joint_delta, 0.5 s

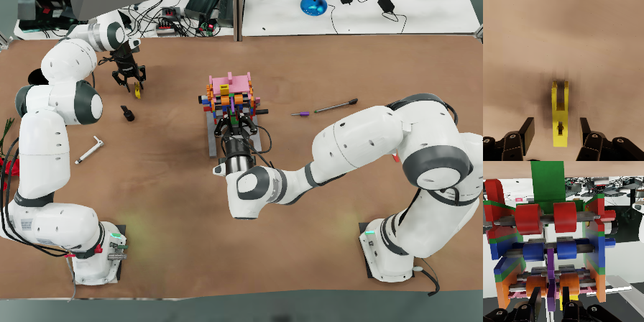R joints 38 23 44 -124 -114 86 -40, 360 27 326, 99 10 3, -10 99 4, 29. L joints -6 58 2 -63 -7 99 -13, 672 474 31, -33 -8 -94, 24 -97 0, 51. Camera -177 3 1172, 39 0 -92, -1 -100 0

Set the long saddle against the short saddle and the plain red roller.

R500500500500500500500499 L501511497510500504510501
